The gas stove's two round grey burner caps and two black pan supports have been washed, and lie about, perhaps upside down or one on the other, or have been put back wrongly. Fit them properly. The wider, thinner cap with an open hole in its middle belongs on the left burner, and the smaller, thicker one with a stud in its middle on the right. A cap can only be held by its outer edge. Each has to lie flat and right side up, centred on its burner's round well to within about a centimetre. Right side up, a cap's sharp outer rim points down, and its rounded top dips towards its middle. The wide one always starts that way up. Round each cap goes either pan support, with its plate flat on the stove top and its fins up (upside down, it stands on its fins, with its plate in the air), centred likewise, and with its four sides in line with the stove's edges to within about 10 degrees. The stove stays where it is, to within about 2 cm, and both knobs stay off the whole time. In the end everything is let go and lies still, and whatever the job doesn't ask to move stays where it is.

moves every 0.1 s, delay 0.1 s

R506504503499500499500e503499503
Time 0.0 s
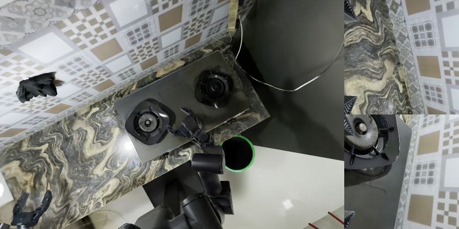C584 R498721272440560553569506572103e552705164 L333718181492559580599498511103e414711110

R523515511498500496500e512497510
R547525522496501492500e523493518
R568528531494502490500e531489527
R582521537494503490500e535485532
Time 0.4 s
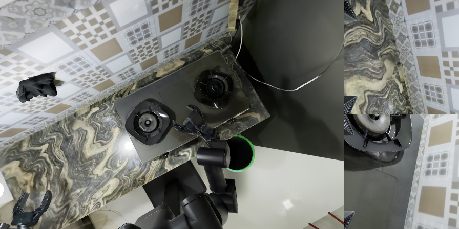C584 R510728278444566550569504572103e557703169 L333718181492559580599498511103e414711110

R588510538495505491500e534482532
R583500535497506492500e529481529
R567493528498505495500e523483523
R542492518499503497500e514489515
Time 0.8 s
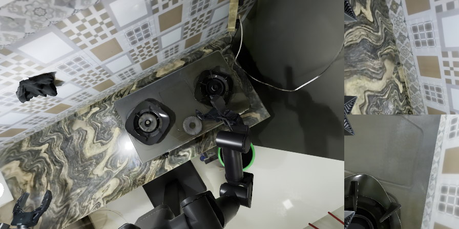C584 R542732291455576548573501568103e569697180 L333718181492559580599498511103e414711110

R518495509e505495506
R503498502
hold
hold
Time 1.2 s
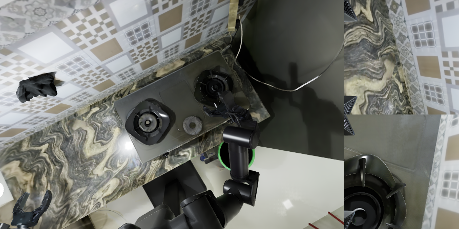C584 R550731294458577548575500566103e572695184 L333718181492559580599498511103e414711110

hold
R495510507500499500477
R489520513500499500477
R486523513500499501481
R487520512500499501491
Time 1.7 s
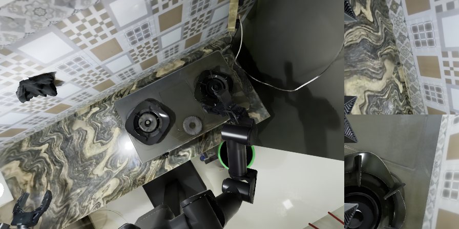C584 R548735298457577548574499567085e571696186 L333718181492559580599498511103e414711110

R491515508
R493510506
R496505503500500500460
R498502501500500500460
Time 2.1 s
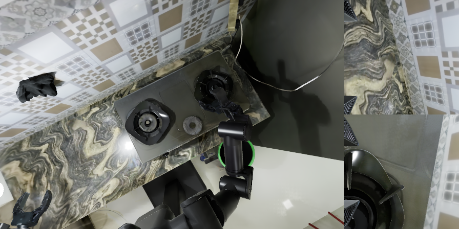C584 R545740301457576548574500567076e569697188 L333718181492559580599498511103e414711110

R499501500500500500460
R499501500500500500460
R499501500500500500460
R500500500500500500460
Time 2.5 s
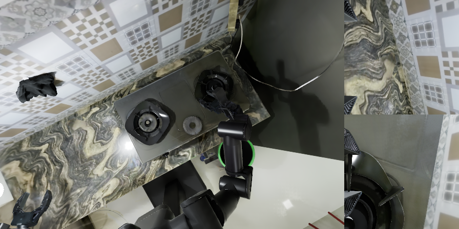C584 R544740301457576548574500567056e569697188 L333718181492559580599498511103e414711110

R500500500
hold
R500490500
R500480500
R500473502
R502470504
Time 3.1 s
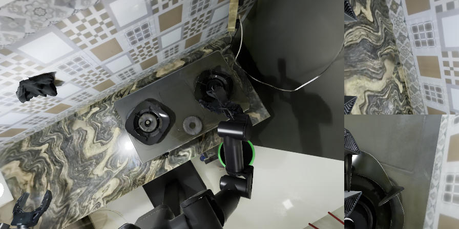C584 R544737300456577547574501567056e569696189 L333718181492559580599498511103e414711110

R501480503
R501489503
R501495502
R501495502
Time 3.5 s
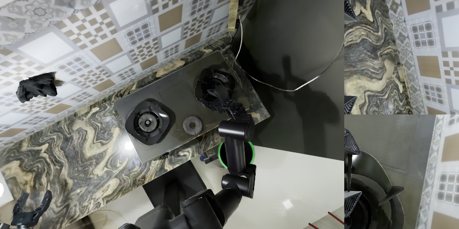C584 R544732300457577547574501567056e571695190 L333718181492559580599498511103e414711110

R501495502
R501495502
R501496502
R500497501
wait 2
